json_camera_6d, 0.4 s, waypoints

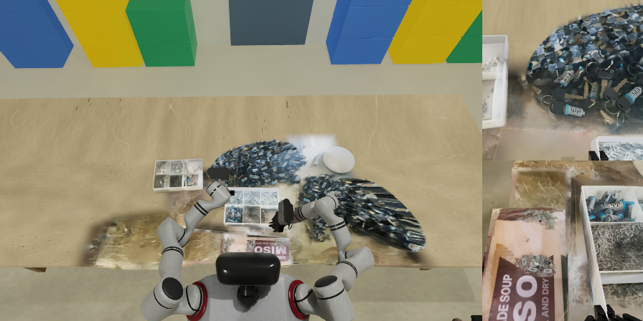R 135 288 1280, -56 40 73, 3 -87 50, 3. L -71 156 1370, 5 13 99, 100 1 -5, 3. Camera 1317, -1 -53 -85
{"right": {"position": [0.135, 0.288, 1.280], "rotation": [-0.831, -0.298, -0.470, 0.031, -0.868, 0.495], "gripper": 0.003}, "left": {"position": [-0.071, 0.156, 1.370], "rotation": [0.018, -0.992, 0.125, 0.999, 0.011, -0.051], "gripper": 0.003}}

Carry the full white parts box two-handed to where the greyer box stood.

{"right": {"position": [-0.006, 0.285, 1.283], "rotation": [-0.826, -0.251, -0.505, -0.032, -0.873, 0.486], "gripper": 0.000}, "left": {"position": [-0.222, 0.164, 1.366], "rotation": [-0.037, -0.992, 0.122, 0.999, -0.040, -0.021], "gripper": 0.000}}
